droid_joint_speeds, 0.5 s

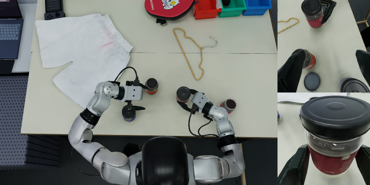R joints -3 -43 11 -2 26 5 45, 302 -121 76, 56 77 -31, 82 -56 10, 58. L joints -45 54 -28 -13 -25 29 -74, 270 46 168, 1 -80 -60, -98 12 -18, 73. Camera -17 58 1109, 31 1 -95, -1 -100 -1

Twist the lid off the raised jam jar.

[-0.22, -0.26, 0.15, -0.37, -0.02, 0.10, 0.34, 0.80, -0.08, -0.02, -0.06, -0.08, -0.18, -0.31, -0.03, 0.10]
